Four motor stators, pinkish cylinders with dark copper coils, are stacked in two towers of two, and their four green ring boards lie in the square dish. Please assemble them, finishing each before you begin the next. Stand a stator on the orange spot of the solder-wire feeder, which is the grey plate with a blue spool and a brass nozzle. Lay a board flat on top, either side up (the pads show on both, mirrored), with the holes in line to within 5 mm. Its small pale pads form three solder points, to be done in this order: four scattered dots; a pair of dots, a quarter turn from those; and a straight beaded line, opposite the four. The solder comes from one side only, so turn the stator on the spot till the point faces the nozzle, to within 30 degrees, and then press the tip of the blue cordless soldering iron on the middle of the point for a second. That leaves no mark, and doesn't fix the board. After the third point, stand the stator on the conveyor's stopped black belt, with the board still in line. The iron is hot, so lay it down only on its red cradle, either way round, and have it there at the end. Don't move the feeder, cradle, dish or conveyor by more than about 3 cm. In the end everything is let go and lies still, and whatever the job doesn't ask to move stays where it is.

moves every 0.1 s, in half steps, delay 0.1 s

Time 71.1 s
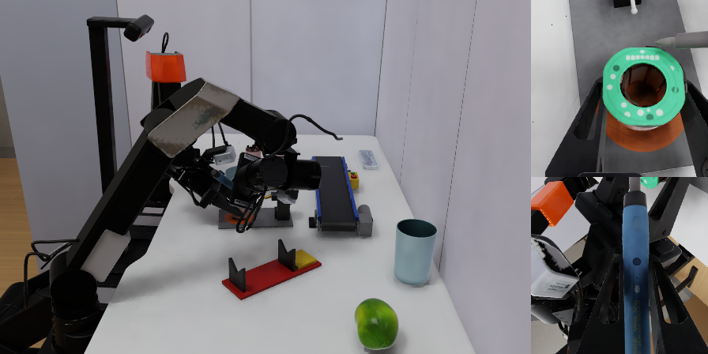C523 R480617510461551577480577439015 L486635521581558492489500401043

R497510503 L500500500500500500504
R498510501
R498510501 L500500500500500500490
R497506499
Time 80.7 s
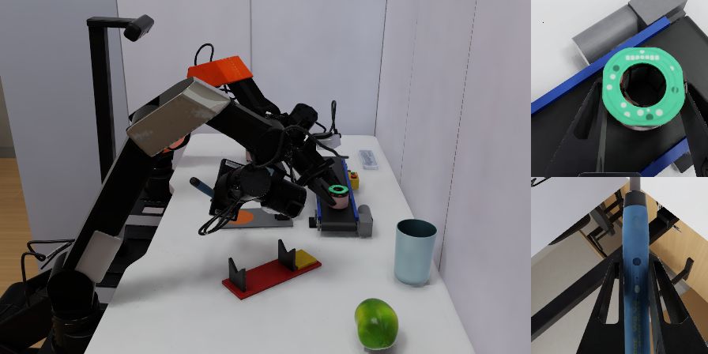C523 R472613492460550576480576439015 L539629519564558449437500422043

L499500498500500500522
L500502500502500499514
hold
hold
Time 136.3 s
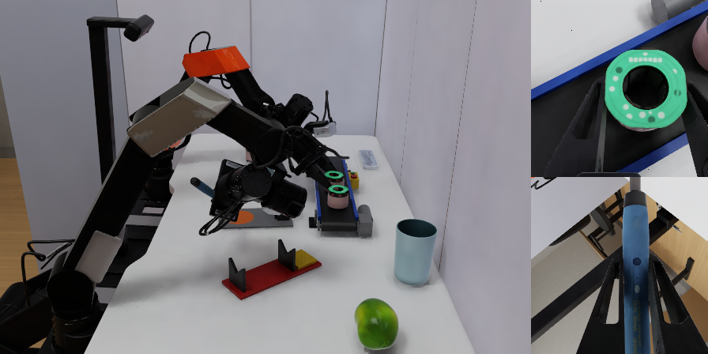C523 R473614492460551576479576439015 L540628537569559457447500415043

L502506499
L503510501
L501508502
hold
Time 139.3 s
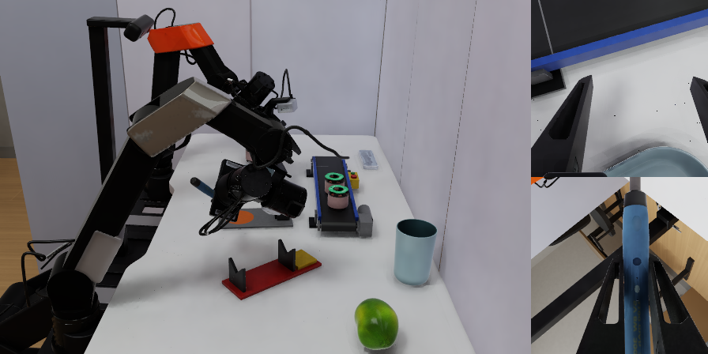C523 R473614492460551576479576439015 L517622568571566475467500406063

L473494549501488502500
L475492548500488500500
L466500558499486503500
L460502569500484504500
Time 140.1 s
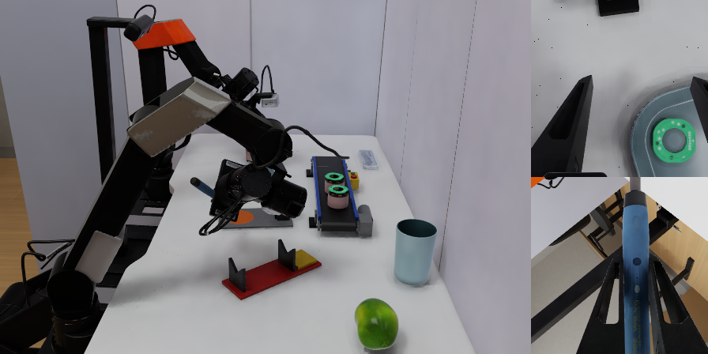C523 R473614492460551576479576439015 L504625590569572489484501401063

L472500547499488503500
L472500547499488503500
L468502553499488503500
L464506559502486504500
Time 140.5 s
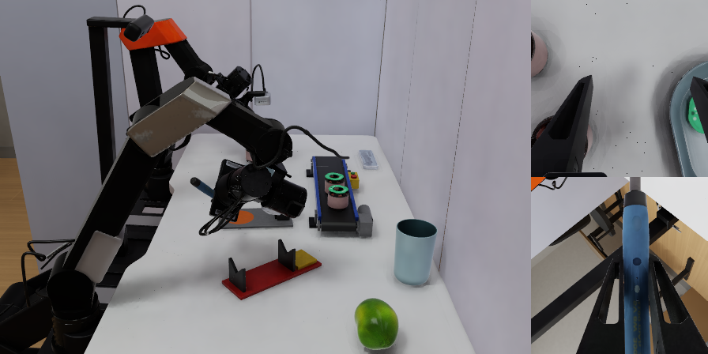C523 R473614492460551576479576439015 L498626599567574494492500400063

L471502549501488502500
L477500538499490503500
L481500532498492501500
L485500526500494500500
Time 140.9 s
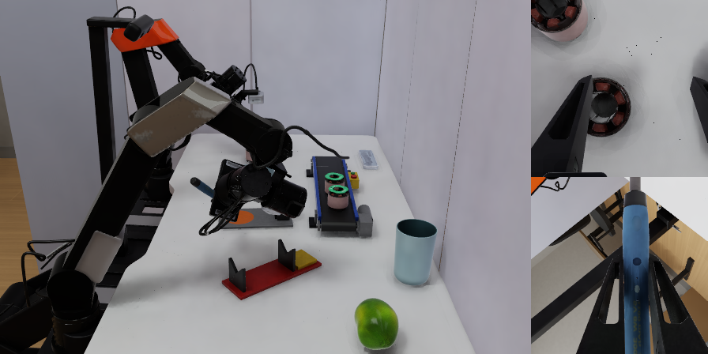C523 R473614492460551576479576438015 L494627607566575499498500400063

L488502523
L490500517500496500500
L489500515
L491500515500496500500
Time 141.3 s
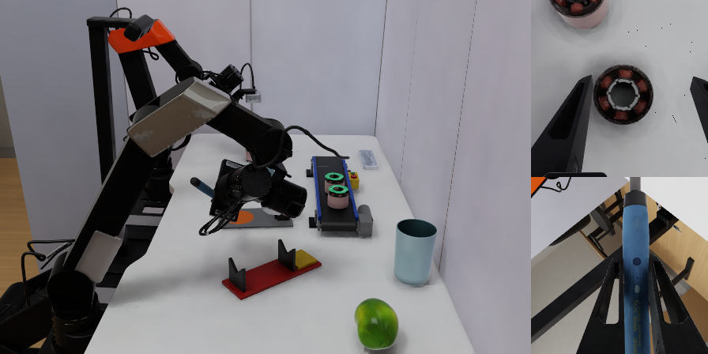C523 R473614492460551576479576438015 L492628611565576501501500400063

L489502515
L490502513500496500500
L494500507
hold
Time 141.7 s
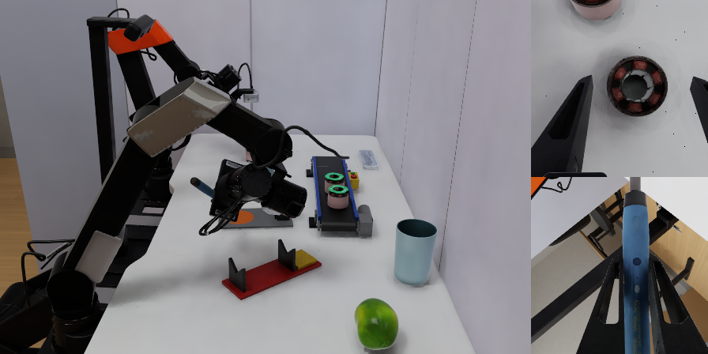C523 R473614492460551576479576438015 L491628613565576502503500400063

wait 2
L503516501
L510536502
L508550503
L503558503499500507500
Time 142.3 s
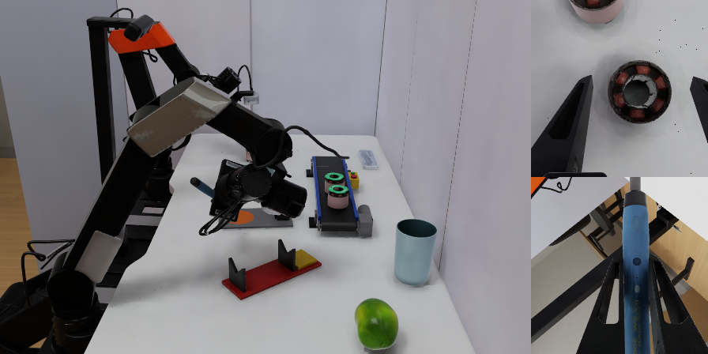C523 R473614492460551576479576438015 L492632613567574502503500400063

L498550501499500507500
L498540501
L497524499499500503472
L497512499499500503472
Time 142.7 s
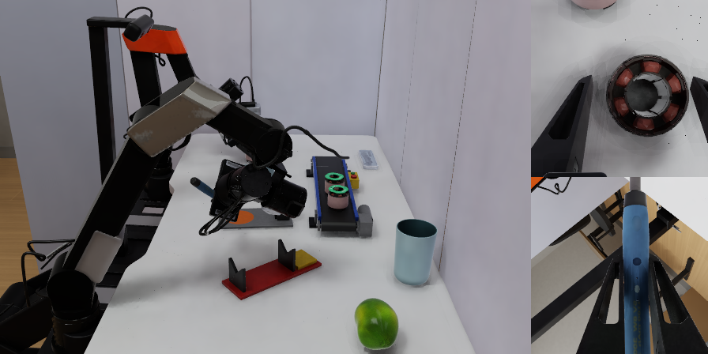C523 R473614492460551576479576438015 L492638614566575502503500400057

L499504498501500502484
L500502500501500502493
L500502500500500500492
L499504503500500500492
L500490500
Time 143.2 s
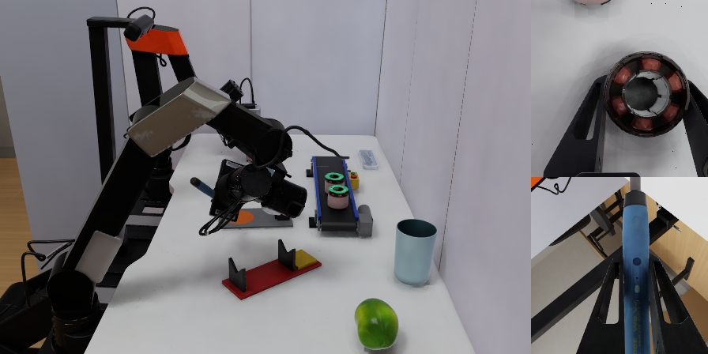C523 R473614492460551576479576438015 L492639613565576502503500400044

L500478500
L498460501
L504440500
L511448500501500493490
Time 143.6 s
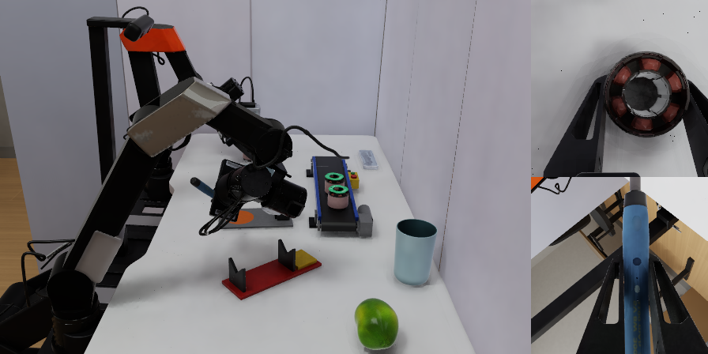C523 R473614492460551576479576438015 L490636613561579501503499400044

L511466500501500491490
L506486499
L504490500
L504492500
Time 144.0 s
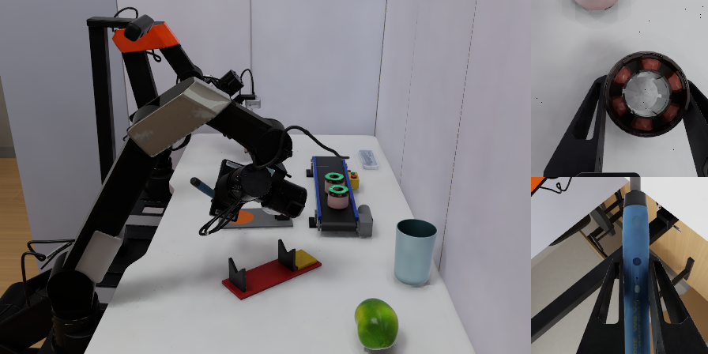C523 R473614492460551576479576438015 L491633613563578502503499400044

L504492500
L504492500
L504494500
L503496501
hold
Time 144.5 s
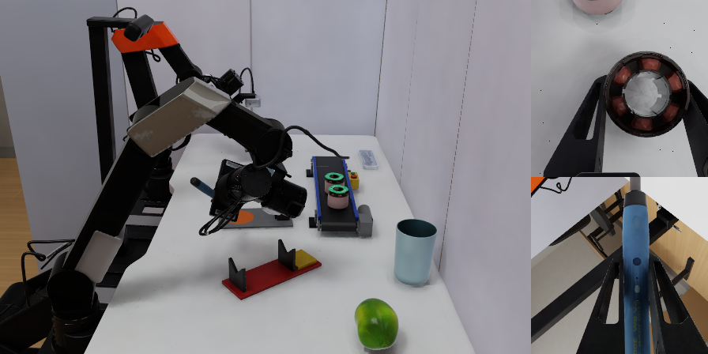C523 R473614492460551576479576438015 L491632613564577502503500400044

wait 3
L500498478500504500490
L498494460500506500490
L494490435500512500490
L492486421500516500490
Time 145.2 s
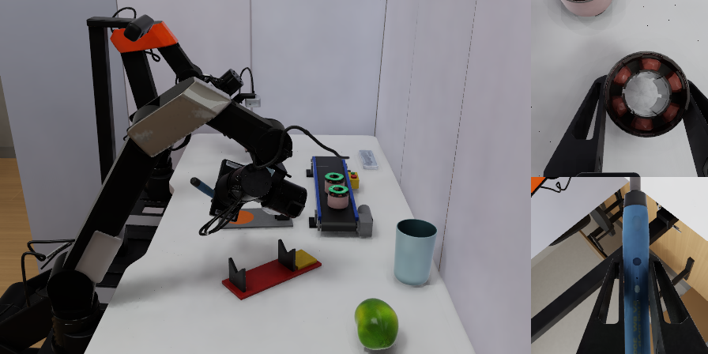C523 R472614492460551576479576438015 L491631610564577502502500400044

L495488426500516500490
L494490424500518500490
L492492421500516500490
L490494415499518503490
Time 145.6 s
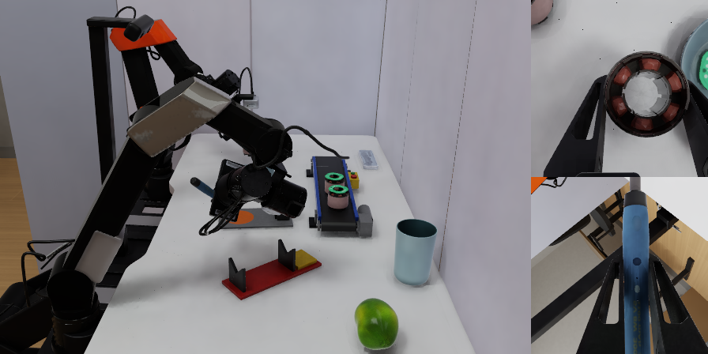C523 R472614492460551576479576438015 L490628595565576496494500400044

L493498442499514503490
L494502444501512502490
L491502434503512501490
L490500415501518502490
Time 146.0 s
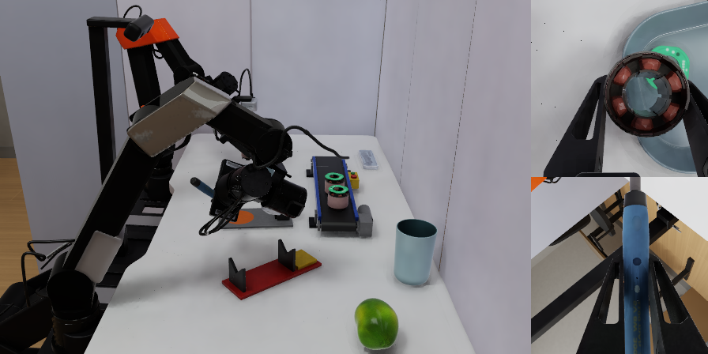C523 R472614492460551576479576438015 L490627586565576492488500401044

L491504443502512504490
L492508445502512504490
L490508437503512503490
L490504420503514501490
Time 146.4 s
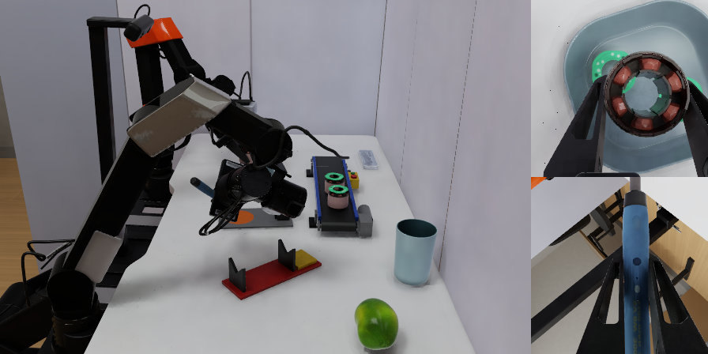C523 R472614492460551576479576438015 L489626572564576486479499402044

L492508445503510503490
L492510445503512503490
L490510437503512503490
L490508420501514502490
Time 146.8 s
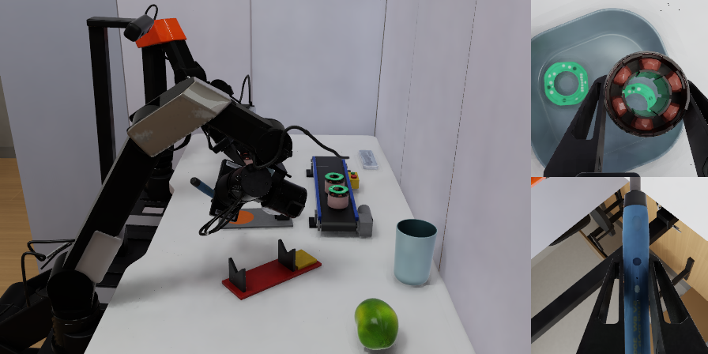C523 R472614492460551576479576438015 L488626563563576482473500404044

L491510447503510503490
L491514447503510503490
L490514437503512501490
L490512420503514501490
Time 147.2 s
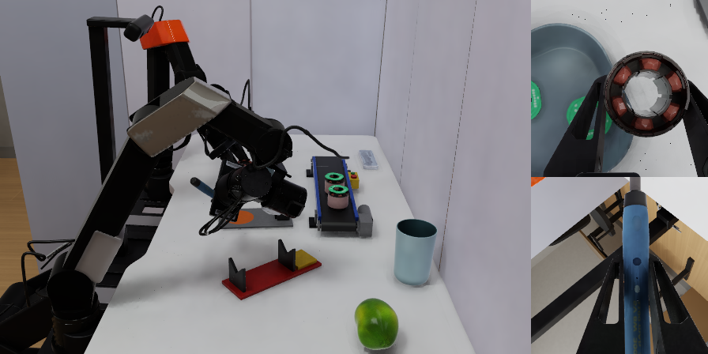C523 R472614492460551576479576438015 L487626549561576477465499406044

L493514449503508501490
L491518449503508503490
L491516439503510501490
L490516420503514501490
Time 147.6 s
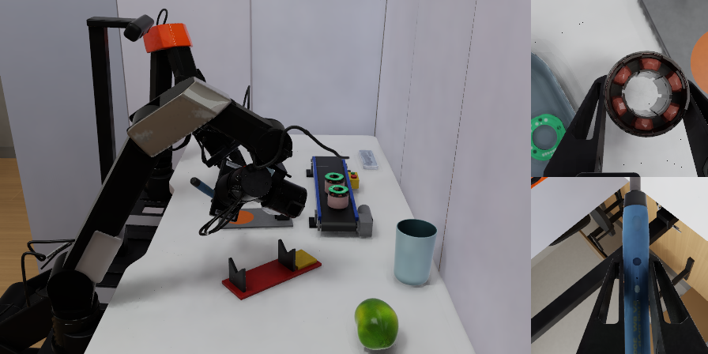C523 R472614492460551576479576438015 L487627540559576474460499408044

L489524424503514501490
L490528435505512502490
L490528446505512502490
L492520466503508501490
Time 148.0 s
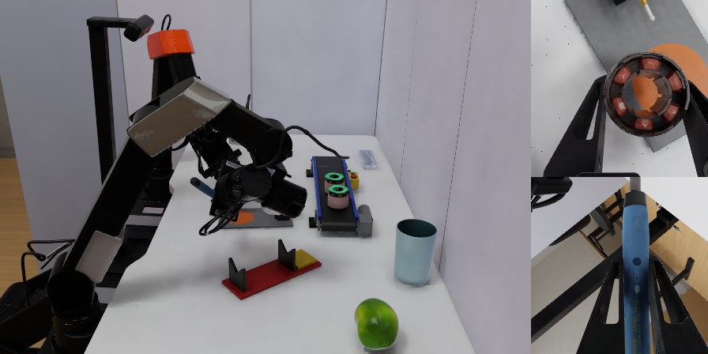C523 R472614492460551576479576438015 L486629526557576469453500412044

L492524477
L493526479503504501490
L491526480503506501490
L494520485
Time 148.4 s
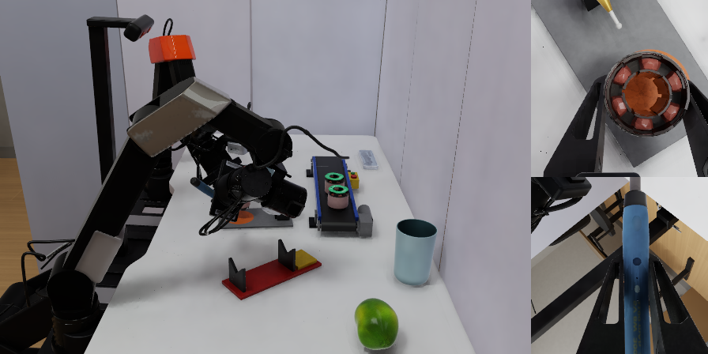C523 R472614492460551576479576438015 L485633522556576468451500413044

L495518493
L495520498
L494522501
L494520501
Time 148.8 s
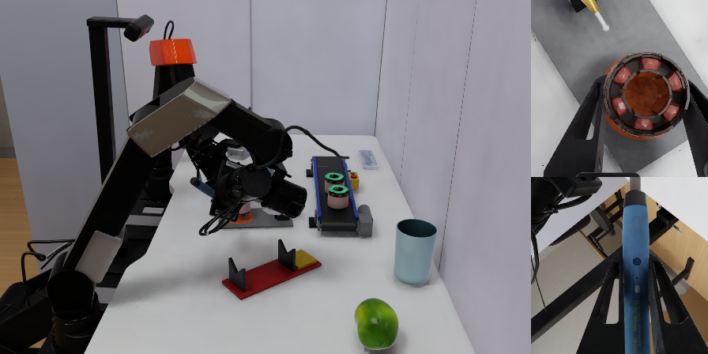C523 R472614492460551576479576438015 L486634521556576467450500413044

L494520501
L496518500
L494516501503502501525
L496512500503502501525
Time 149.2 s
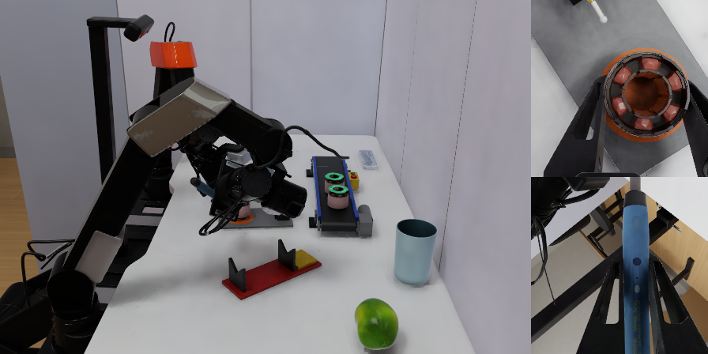C523 R472614492460551576479576438015 L485637521557576467450500413050

L494510502503502503517
L494510502
L494508502
L494508502
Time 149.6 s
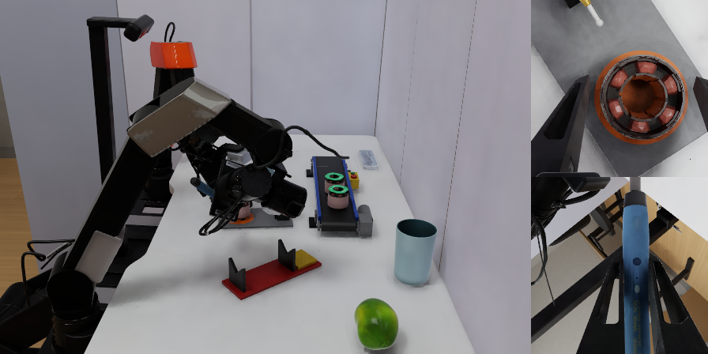C523 R472614492460551576479576438015 L485637520556576467450499414067

L494506502
L496506502
L498504501
hold
hold
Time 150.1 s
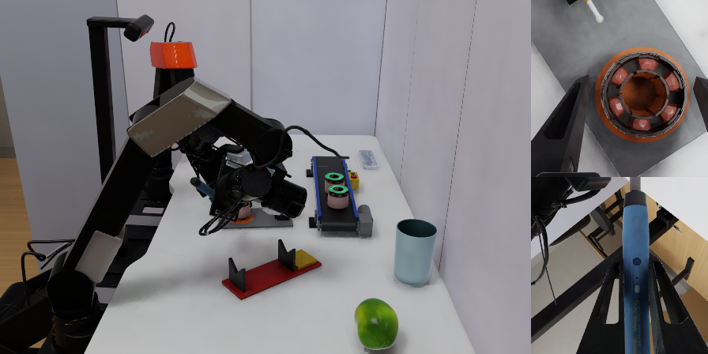C523 R472614492460551576479576438015 L485637520556576467450500414067

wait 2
L493490503
L486482508
L479466511499498498500
L476450515497494499500
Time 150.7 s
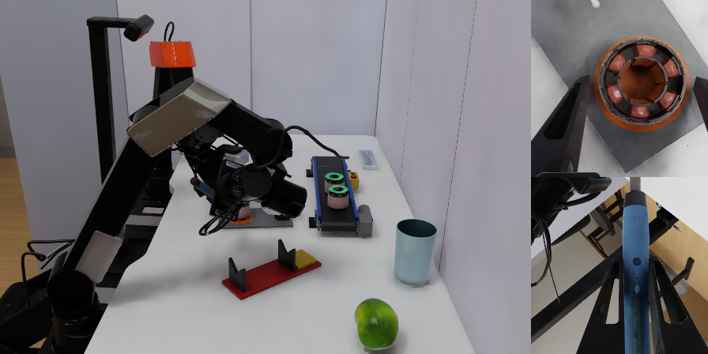C523 R472614492460551576479576438015 L483637522555578468449501414067

L468446522499480503485
L467444525500468504485
L465460530500466504491
L467476536501466506500
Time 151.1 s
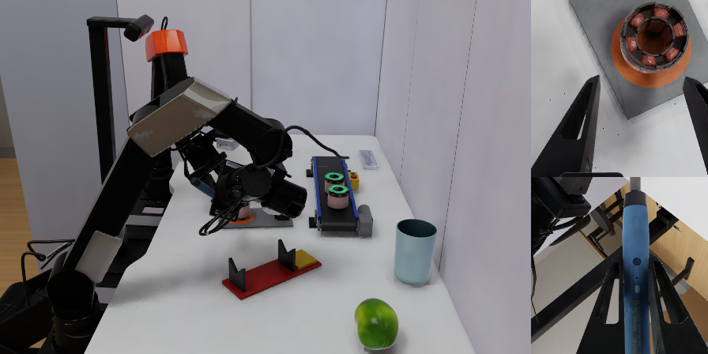C523 R472614492460551576479576438015 L476628528557580480467500406053

L479488548501464508500
L493492551501464508500
L507492553501464508500
L515492555501462506500
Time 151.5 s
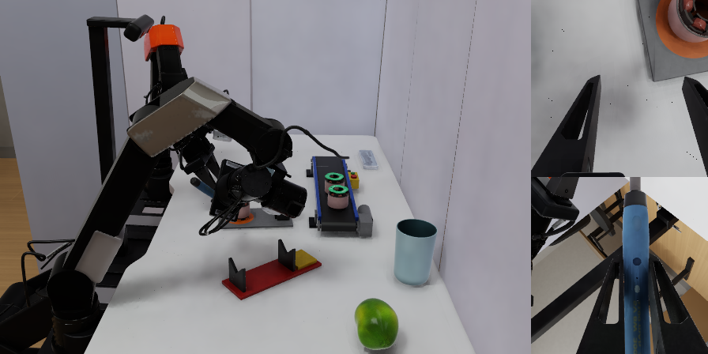C523 R472614492460551576479576438015 L473628537554584496491501400053

L524494555499460507500
L525496554499460507500
L530496555497458508500
L530498555498460510500
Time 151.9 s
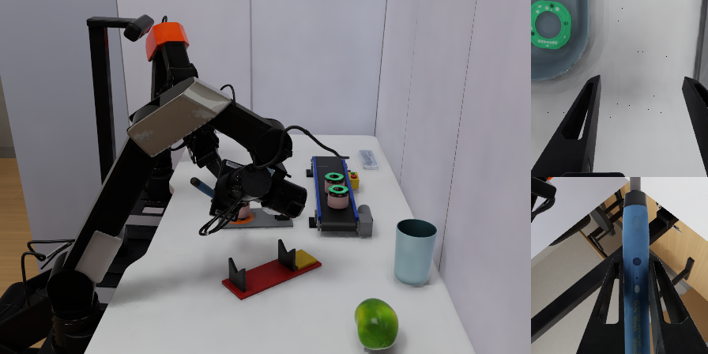C523 R472614492460551576479576438015 L476628548548587509518500402053

L532498554498460510500
L532498554497458508500
L533498553496458506500
L533500553495458509500
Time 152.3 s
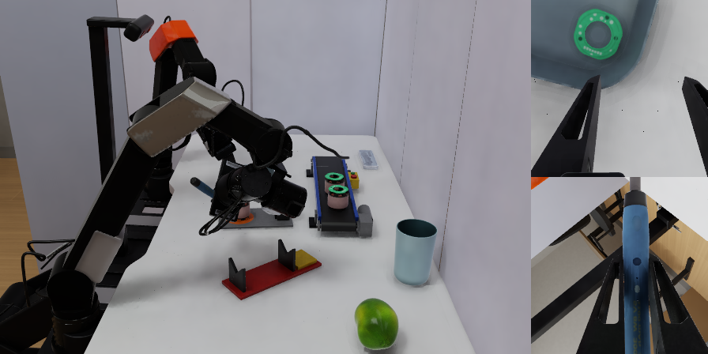C523 R472614492460551576479576438015 L481627558539590519543500410053

L533500553495458509500
L536500554494458507500
L535502552494458507500
L534502555494458507500
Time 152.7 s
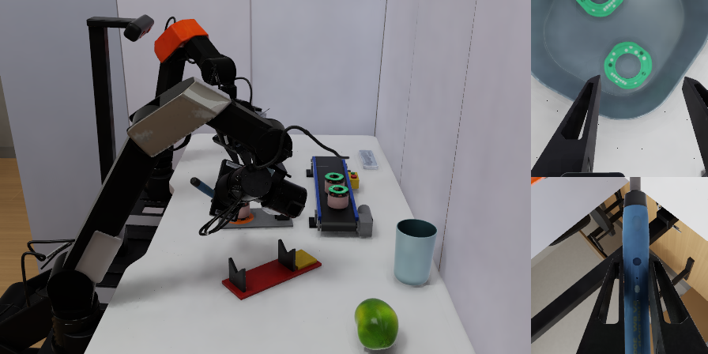C523 R472614492460551576479576438015 L486627567528593524565500424053

L533506551493460505500
L529508547495464504500
L521506534497474503500
L515508526498480501500
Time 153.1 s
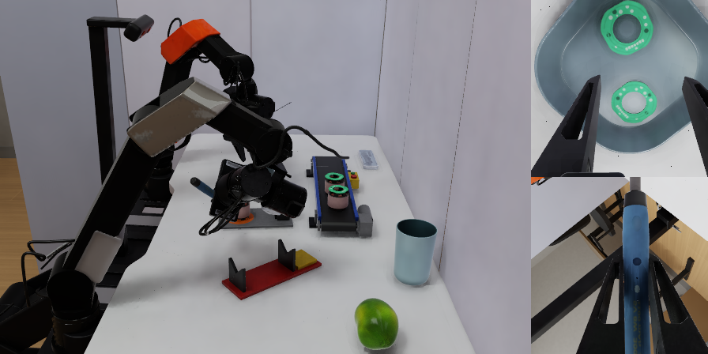C523 R472614492460551576479576438015 L491628575519595525580500440052

L513512521498484501500
L510512519498488501500
L510512518498490501500
L508508514498490501500
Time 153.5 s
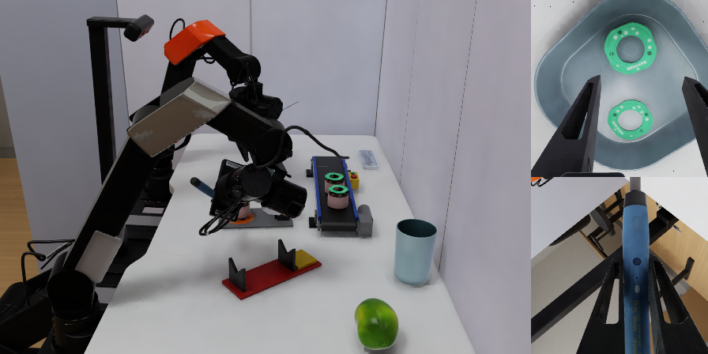C523 R472614492460551576479576438015 L493630578516595525584500446052

L507510512498494501500
L507514510
L504514509
L503508507
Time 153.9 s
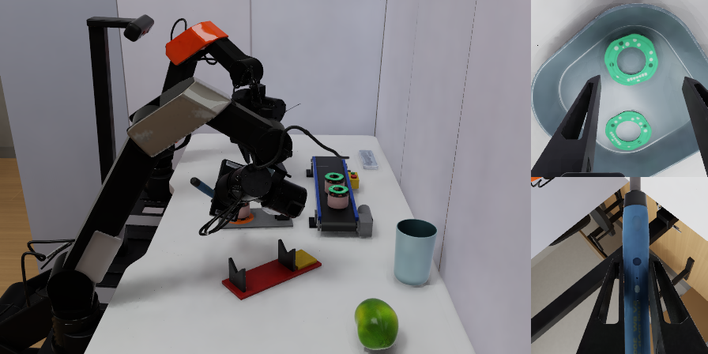C523 R472614492460551576479576438015 L493632579515596525585500448052

L502504506
L503500503
hold
hold
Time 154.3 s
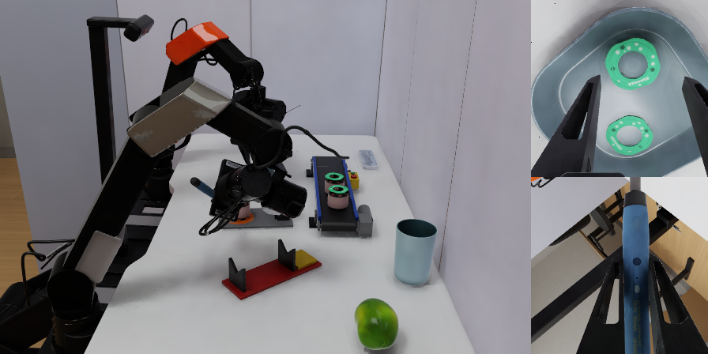C523 R472614492460551576479576438015 L493633579515596525586500448052

L499514507
L498524512
L496520510
L499516507
L499516503
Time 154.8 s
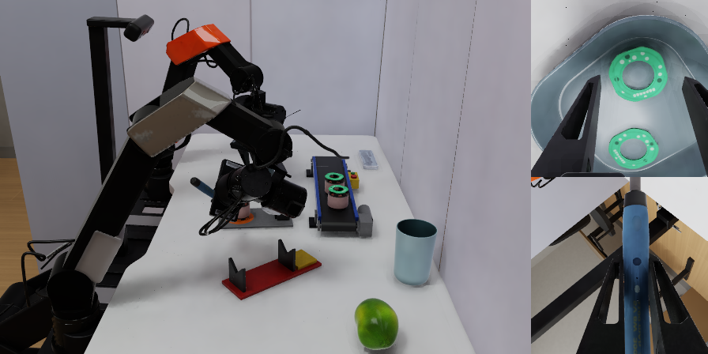C523 R472614492460551576479576438015 L493637581515596525586500448052

L499518503
L499512503
L501512502
L501514502
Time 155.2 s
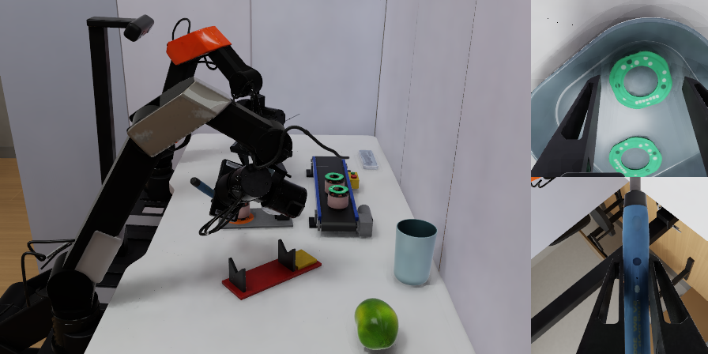C523 R472614492460551576479576438015 L493639581515596525586500448052

L500516500
L498512501
L500506500
L500506500
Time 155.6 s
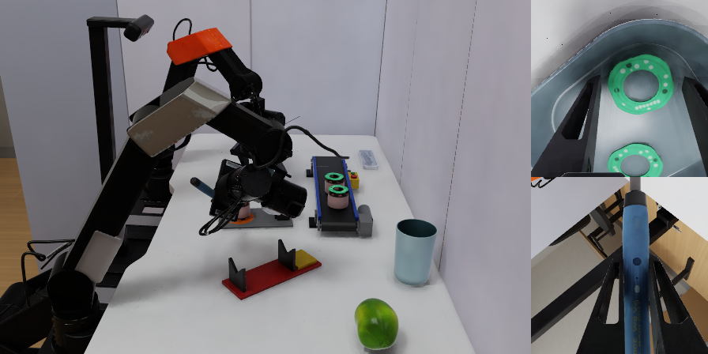C523 R472614492460551576479576438015 L493641581516596525586499448052

L500506500
L500506500
L501506502
L500506500
L500504500
L500504500
L501504502
L500504500
L498504501
L500504500
L500504500
L500504500500498500495
L501504502500498500495
L498506501500500500490
L498504501501500502490
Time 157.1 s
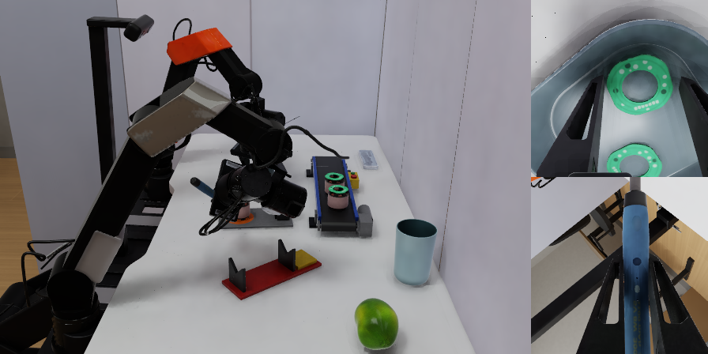C523 R472614492460551576479576438015 L493641581516596525586499448047

L498504501501498502490
L500504500501498502490
L500504500501500502490
L500504500500500500495
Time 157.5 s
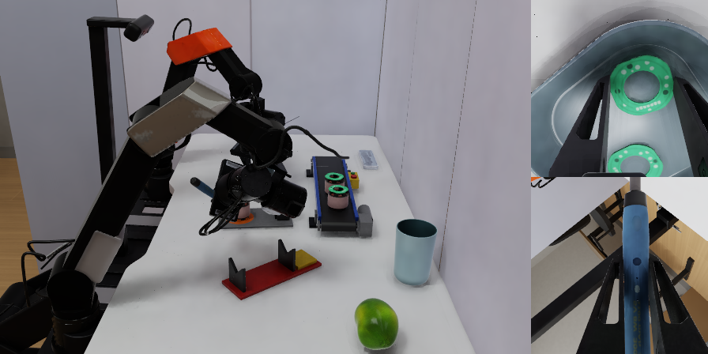C523 R472614492460551576479576438015 L493641581516596525586499448040

L500504500500500500495
L500492500500498500495
L500478500500498500505
L500456500
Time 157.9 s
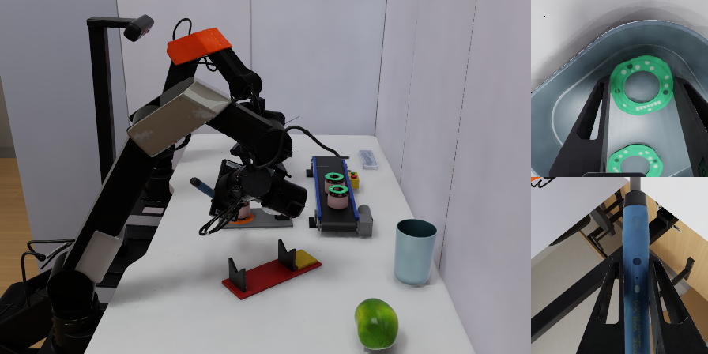C523 R472614492460551576479576438015 L493640581515596526586501449040

L502436499
L503452497
L505472496
L502488499
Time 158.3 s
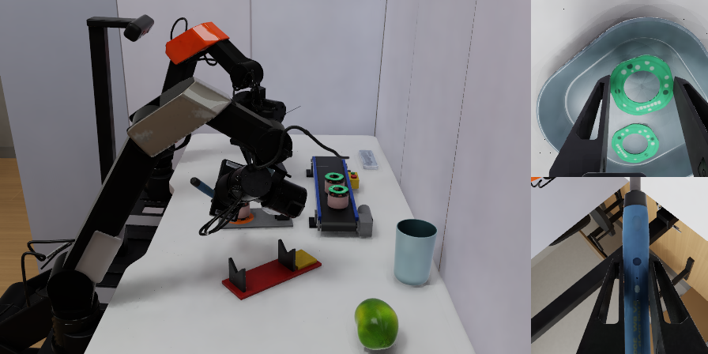C523 R472614492460551576479576438015 L493633581515596526586501449040

L500492500
L500492500
L502492499
L500494500
L500494500
L500496500
hold
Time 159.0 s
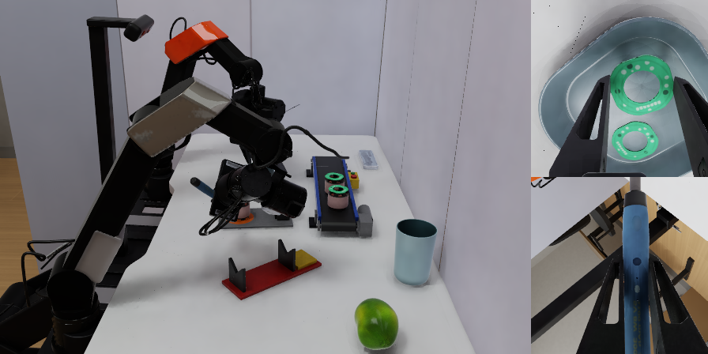C523 R472614492460551576479576438015 L493633581515596525586500449040

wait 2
L498496486500508500500
L499494472500514500500
L496492454501526502500
L493492442501534502500
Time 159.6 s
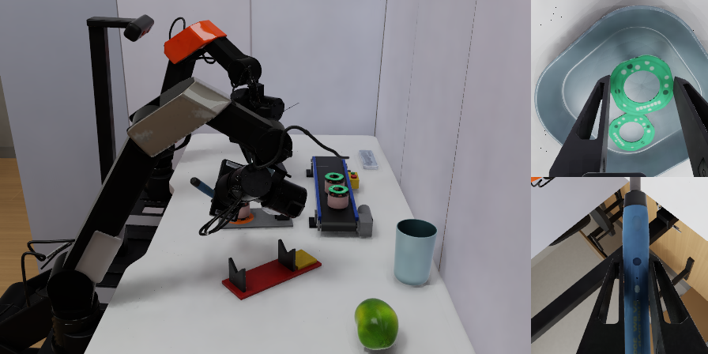C523 R472614492460551576479576438015 L493631578517596524583499445040

L493492433503538501500
L492492430502540499500
L493492427500542500500
L491492428501542502500
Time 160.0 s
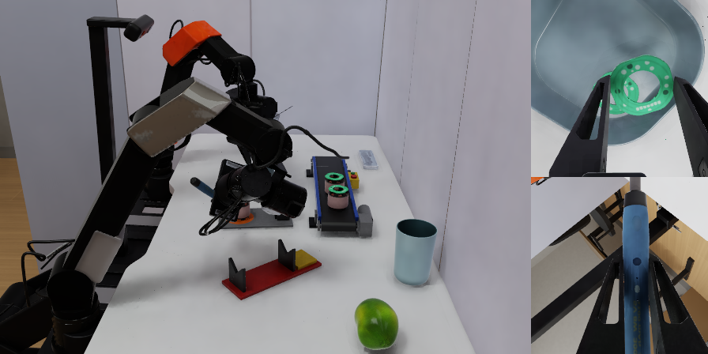C523 R472614492460551576479576438015 L492629566522596519567499426040

L491492428503540501500
L490494426503542501500
L490496426503542501500
L491496428501540502500
